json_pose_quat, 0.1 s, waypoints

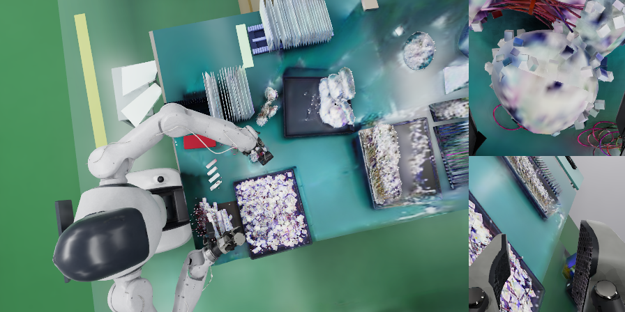R 429 -130 213, 89 44 12, 17 -57 80, 39. L 572 244 45, 22 -8 -97, -85 -50 -15, 83. Camera 440 71 1373, 2 12 -99, 98 -19 0
{"right": {"position": [0.429, -0.130, 0.213], "rotation": [0.182, 0.507, 0.427, 0.726], "gripper": 0.039}, "left": {"position": [0.572, 0.244, 0.045], "rotation": [0.021, -0.859, 0.499, -0.115], "gripper": 0.083}}

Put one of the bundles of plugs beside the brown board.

{"right": {"gripper": 0.040}, "left": {"position": [0.572, 0.244, 0.046], "rotation": [0.020, -0.859, 0.500, -0.110], "gripper": 0.062}}
